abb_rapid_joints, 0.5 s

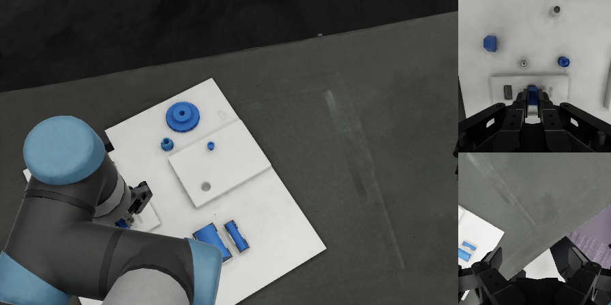R joints -204 -118 116 -89 -91 17, 325 -254 320, 1 -2 -100, -66 -75 0, 85. L joints -204 -76 125 -139 -90 -40, 478 184 46, 1 0 -100, 28 -96 0, 11. Camera 239 64 777, 39 -10 -91, -24 -97 0
T_ROB_R: MoveAbsJ [-204.5,-117.8,115.5,-88.6,-90.8,17.3], vmax, fine, tool0;
T_ROB_R: g_MoveTo 85.0;
T_ROB_L: MoveAbsJ [-204.0,-76.2,124.5,-138.6,-89.9,-40.1], vmax, fine, tool0;
T_ROB_L: g_MoveTo 11.4;

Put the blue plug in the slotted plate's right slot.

T_ROB_L: MoveAbsJ [-204.1,-75.9,124.7,-138.9,-89.9,-40.5], vmax, fine, tool0;
T_ROB_L: g_MoveTo 24.7;
